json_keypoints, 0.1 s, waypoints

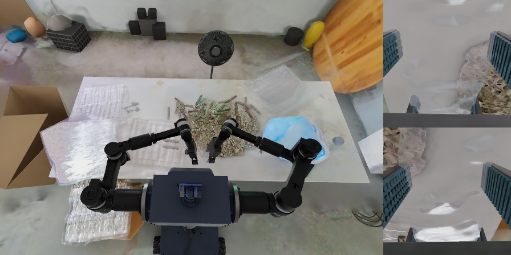R 344 -114 89, -2 18 -98, -100 -9 0, 63. L 337 -32 88, 1 -18 -98, 100 9 -1, 73. Camera -132 5 1381, 47 0 -88, 2 -100 1
{"right": {"points": [345.9, -136.0, 207.0, 385.2, -110.3, 89.0, 302.4, -117.8, 89.1]}, "left": {"points": [335.8, -10.5, 205.8, 383.3, -27.6, 87.4, 290.9, -35.8, 87.9]}}

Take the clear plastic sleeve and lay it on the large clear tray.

{"right": {"points": [346.4, -137.5, 206.6, 383.4, -112.3, 88.5, 305.4, -118.9, 88.7]}, "left": {"points": [335.6, -10.8, 205.9, 381.1, -27.4, 87.7, 293.8, -35.3, 87.7]}}
